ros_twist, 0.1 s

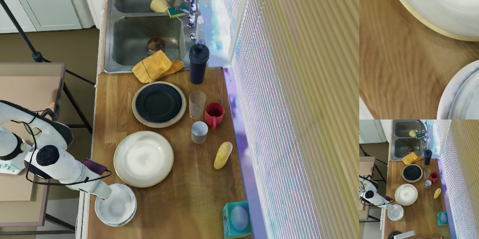R 437 -273 86, 24 -14 -96, 83 -48 28, 33. Camera 715 -569 1207, 4 47 -88, 100 -8 0

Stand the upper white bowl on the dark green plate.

twist: {linear: {x: 0.009, y: -0.010, z: -0.014}, angular: {x: -0.03, y: 0.04, z: 0.02}}
gripper: {position: 0.029}
